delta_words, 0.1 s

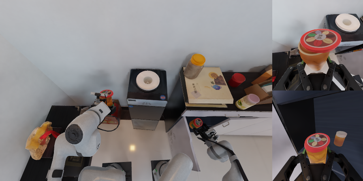R 530 1174 319, -41 13 90, 91 0 41, 70. L -210 693 306, 8 75 66, 99 0 -12, 75. Camera 1305, -3 86 51, 100 4 0

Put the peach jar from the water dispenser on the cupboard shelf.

R left 15 down 7 away 40 ccw 1 close 40 L right 0 close 41
